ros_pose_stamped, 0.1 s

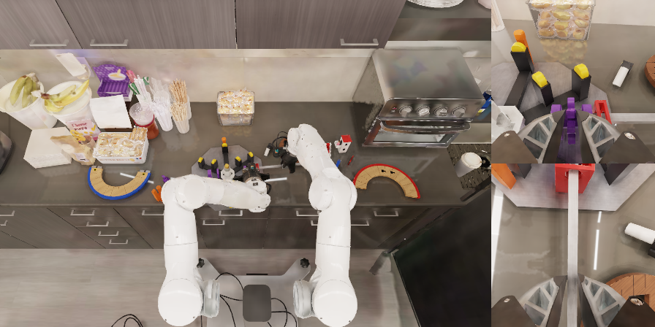R 590 -129 54, 11 20 -97, 98 13 14, 10. L 566 20 68, 81 11 -58, 12 -99 -1, 11. Camera -111 26 1234, 51 1 -86, 1 -100 -1
right_pose: {position: {x: 0.5903, y: -0.1292, z: 0.0541}, orientation: {x: -0.651, y: -0.751, z: -0.112, w: 0.022}}
right_gripper: {position: 0.0100}
left_pose: {position: {x: 0.5662, y: 0.0195, z: 0.0677}, orientation: {x: -0.886, y: -0.052, z: -0.459, w: 0.033}}
left_gripper: {position: 0.0112}

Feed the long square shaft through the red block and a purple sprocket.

right_pose: {position: {x: 0.5911, y: -0.1313, z: 0.0554}, orientation: {x: -0.654, y: -0.751, z: -0.090, w: 0.036}}
right_gripper: {position: 0.0060}
left_pose: {position: {x: 0.5664, y: 0.0199, z: 0.0678}, orientation: {x: -0.886, y: -0.052, z: -0.460, w: 0.034}}
left_gripper: {position: 0.0100}
